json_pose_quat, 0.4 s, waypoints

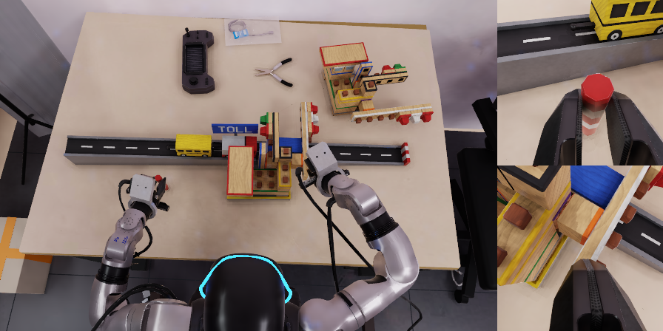R 358 -142 125, 53 35 -77, 54 -84 -1, 0. L 325 240 84, 86 -18 -48, -21 -98 -1, 17. Camera 49 -6 985, 34 2 -94, 6 -100 0
{"right": {"position": [0.358, -0.142, 0.125], "rotation": [0.099, -0.902, -0.266, -0.324], "gripper": 0.000}, "left": {"position": [0.325, 0.240, 0.084], "rotation": [0.048, 0.857, -0.092, 0.505], "gripper": 0.017}}

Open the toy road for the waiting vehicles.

{"right": {"position": [0.357, -0.141, 0.124], "rotation": [0.098, -0.902, -0.266, -0.324]}, "left": {"position": [0.323, 0.244, 0.081], "rotation": [0.044, 0.861, -0.090, 0.499], "gripper": 0.000}}
